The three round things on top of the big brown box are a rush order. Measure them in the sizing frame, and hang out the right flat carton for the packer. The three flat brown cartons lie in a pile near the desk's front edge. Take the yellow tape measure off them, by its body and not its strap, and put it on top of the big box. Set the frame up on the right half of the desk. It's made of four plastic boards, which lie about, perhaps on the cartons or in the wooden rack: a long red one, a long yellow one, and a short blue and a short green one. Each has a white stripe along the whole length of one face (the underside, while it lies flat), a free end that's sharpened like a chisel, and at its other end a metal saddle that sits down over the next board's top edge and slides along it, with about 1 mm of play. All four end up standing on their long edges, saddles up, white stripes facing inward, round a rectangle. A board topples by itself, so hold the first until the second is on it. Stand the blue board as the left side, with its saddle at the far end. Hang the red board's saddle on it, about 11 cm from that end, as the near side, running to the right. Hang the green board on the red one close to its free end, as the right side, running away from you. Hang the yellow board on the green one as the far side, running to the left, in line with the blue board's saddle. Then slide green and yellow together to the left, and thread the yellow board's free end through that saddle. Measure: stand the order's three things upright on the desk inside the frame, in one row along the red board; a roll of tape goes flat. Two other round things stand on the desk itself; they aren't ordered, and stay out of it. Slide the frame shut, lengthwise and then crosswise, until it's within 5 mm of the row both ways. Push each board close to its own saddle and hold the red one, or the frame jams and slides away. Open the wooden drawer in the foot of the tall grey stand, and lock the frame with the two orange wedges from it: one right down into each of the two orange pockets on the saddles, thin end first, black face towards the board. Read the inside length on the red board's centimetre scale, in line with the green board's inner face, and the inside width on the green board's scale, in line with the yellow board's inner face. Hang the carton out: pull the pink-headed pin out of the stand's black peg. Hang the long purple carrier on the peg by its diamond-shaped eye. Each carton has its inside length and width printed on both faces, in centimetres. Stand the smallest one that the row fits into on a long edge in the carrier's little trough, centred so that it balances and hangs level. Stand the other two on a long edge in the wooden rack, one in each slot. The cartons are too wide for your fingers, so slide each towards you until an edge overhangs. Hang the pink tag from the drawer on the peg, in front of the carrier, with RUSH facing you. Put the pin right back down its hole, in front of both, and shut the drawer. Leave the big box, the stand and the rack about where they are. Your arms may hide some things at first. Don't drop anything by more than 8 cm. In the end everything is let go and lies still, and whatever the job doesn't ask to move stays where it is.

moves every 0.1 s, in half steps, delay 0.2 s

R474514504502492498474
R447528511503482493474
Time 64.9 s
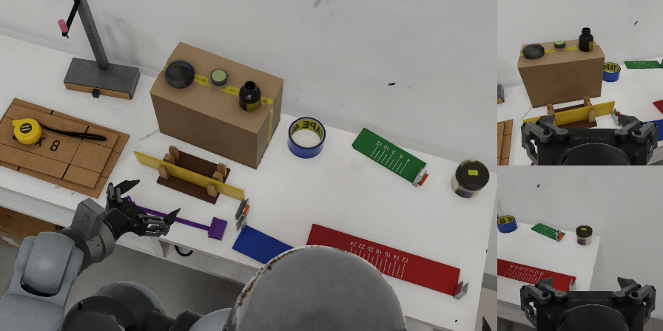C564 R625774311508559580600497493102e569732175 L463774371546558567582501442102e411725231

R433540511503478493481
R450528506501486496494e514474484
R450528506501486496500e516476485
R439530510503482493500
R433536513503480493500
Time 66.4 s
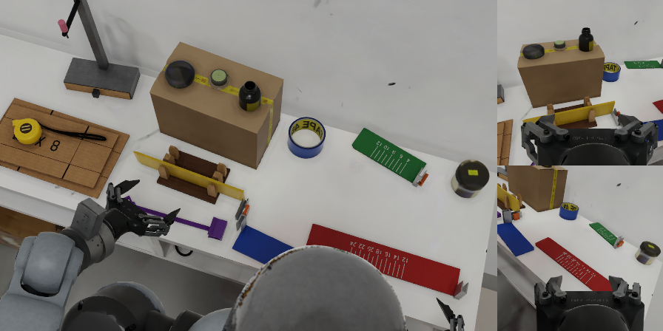C564 R585792320485556582592477533077e575730173 L463774371546558567582501442102e411725231

R443524522496484490500
R432524529497482492500
R453516520497488494500
R455518522493488497500
R446526527491484495500
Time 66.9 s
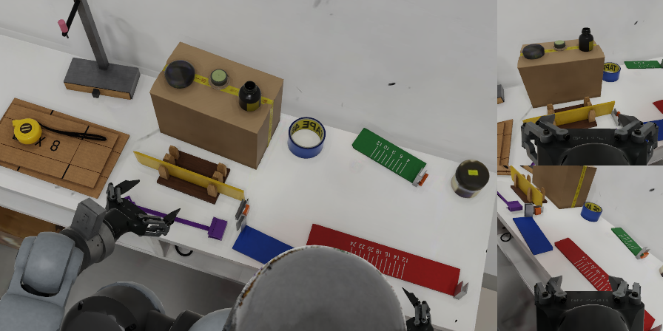C564 R572797325479559578585471544077e580736178 L463774371546558567582501442102e411725231

R437526535491480495500
R455518524493486497500
R458516525493486497500
R448526529488482498500
R439526538488480500500
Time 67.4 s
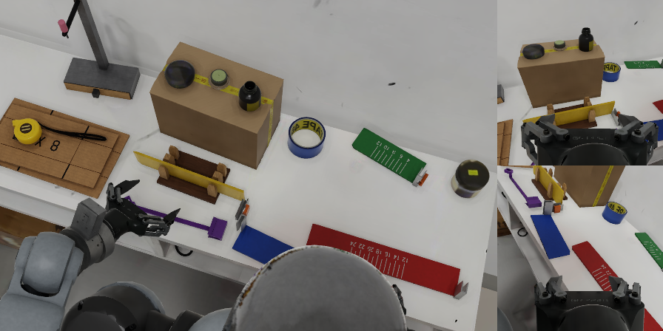C564 R560803331472565571577472557077e585746188 L463774371546558567582501442102e411725231

R460516529492488499500
R458516529490488500500e490544560
R447520533486482502500e485552580
R439518547487482504500
R463514534492488501500
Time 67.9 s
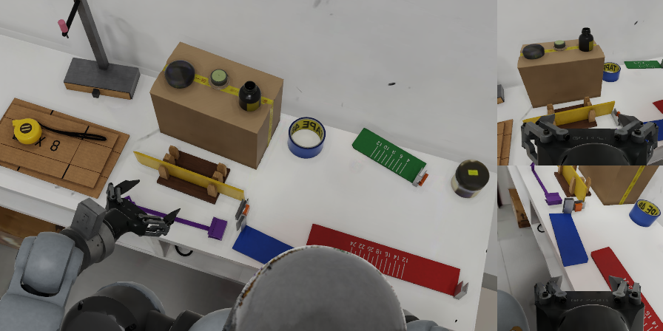C564 R547809337463573558568479570077e589757204 L463774371546558567582501442102e411725231

R458512531492486501500
R449518533486484502500e479534584
R442516544487482504500e471536596
R457512533490488504500
R470512527492490501500
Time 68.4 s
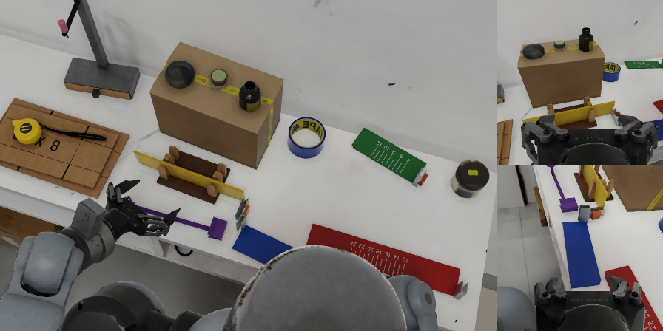C564 R534813345454577544557489581077e587767224 L463774371546558567582501442102e411725231

R467512522492490501500
R469508523494490503500
R476508516494492503500
R482508515494494501500
R484506511496494501500
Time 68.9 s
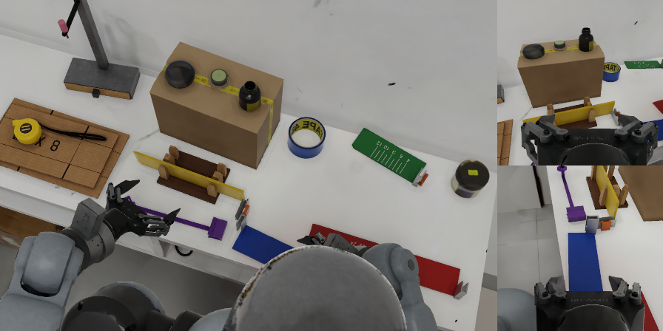C564 R526816351448578534550496587077e585770239 L463774371546558567582501442102e411725231

R487504510
R489504508498496500500
R487502506
R489502508496496501500
R489504506
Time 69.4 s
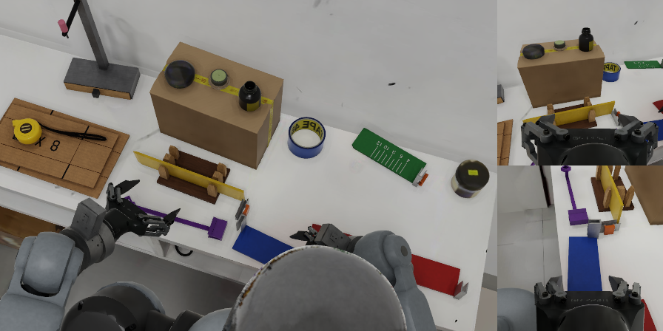C564 R522817354446579530547498589077e585771245 L463774371546558567582501442102e411725231

R495502507
R496502501e511498506
Re513498506
hold
hold
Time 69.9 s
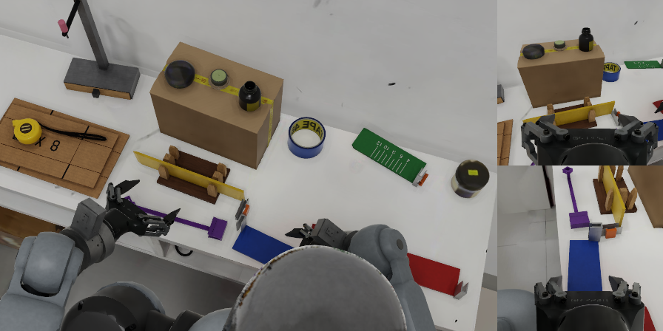C564 R520817355445579528545500589077e585771248 L463774371546558567582501442102e411725231

hold
R498504502
R494508503
R492510503
R492506503
R494506503
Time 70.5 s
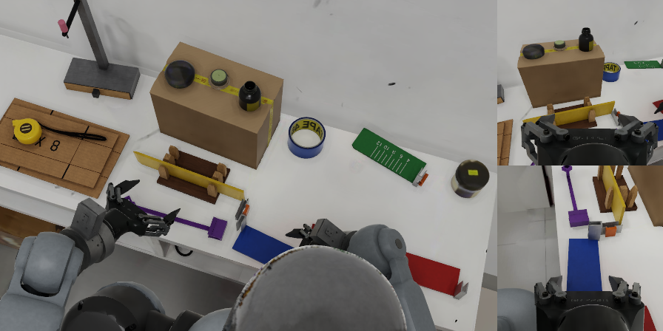C564 R520819355446579528545500589077e586771249 L463774371546558567582501442102e411725231

R492506503
R492508503
R494506503e507498507
R494508503e507498507
R496510503
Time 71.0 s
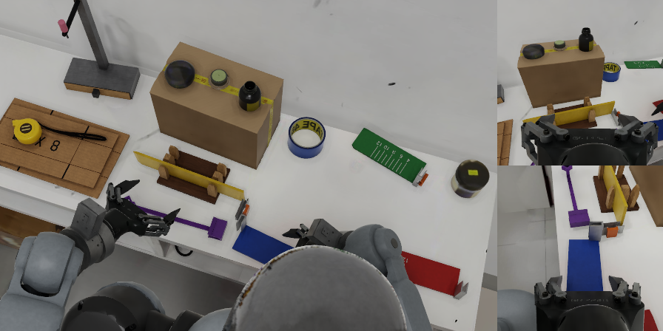C564 R519820356446579528545500589077e585771249 L463774371546558567582501442102e411725231

R492510503
R492504503
R492504503
R492508503
R492510503
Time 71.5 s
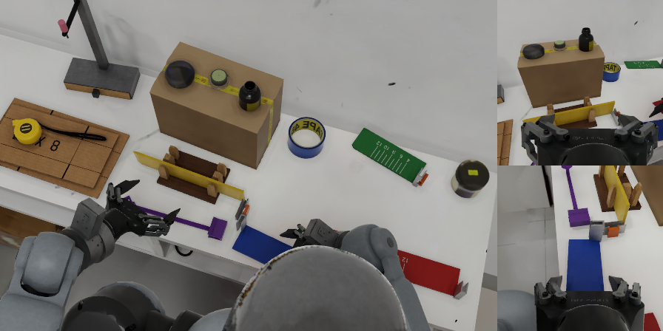C564 R517822356446579527545500589077e585771250 L463774371546558567582501442102e411725231

R494506503
R494506503
R492508503
R492510503
R494506503
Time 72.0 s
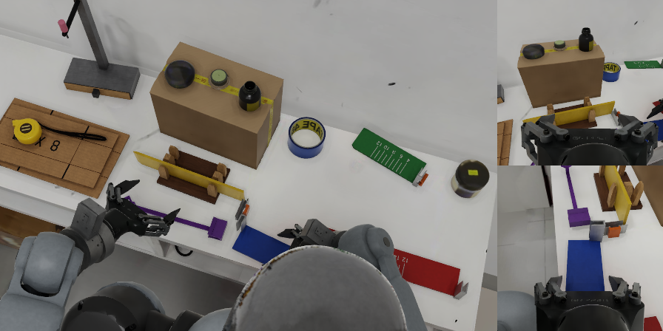C564 R516824357446579527545500589076e584771251 L463774371546558567582501442102e411725231

R496504503
R496504503
R496506503
R496506503
R496506501
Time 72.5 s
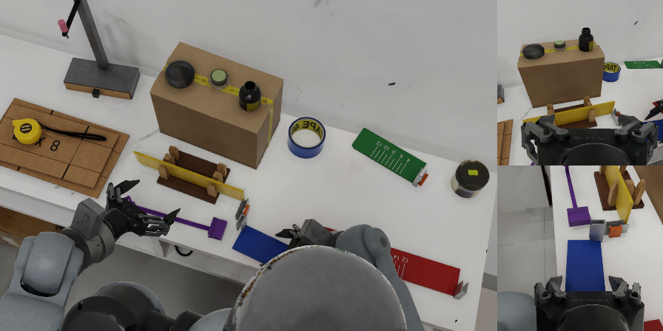C564 R515826357446579527545500589076e583771251 L463774371546558567582501442102e411725231

R498508500
R498510500e509498505
R500500500
R500500500500500500500
hold
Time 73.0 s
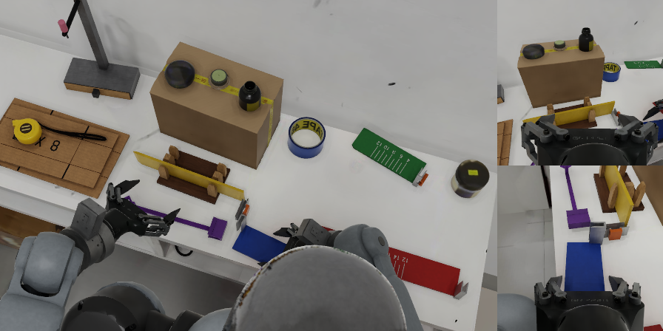C564 R514826358445579528545500589076e583771252 L463774371546558567582501442102e411725231

hold
R500500500
R500498500
R500498500500500500494
R500498500500500500494
R500498500500500500488
